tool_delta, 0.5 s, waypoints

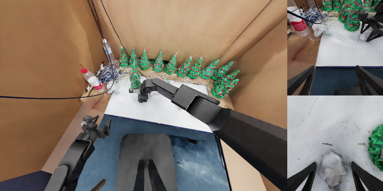R -25 571 303, -29 96 0, -2 -1 100, 67. L -225 461 112, 14 47 87, 99 0 -16, 77. Base. Camera 589, 0 87 50, 100 0 0

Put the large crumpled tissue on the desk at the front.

R499498445501504513501 L484448564489507500501
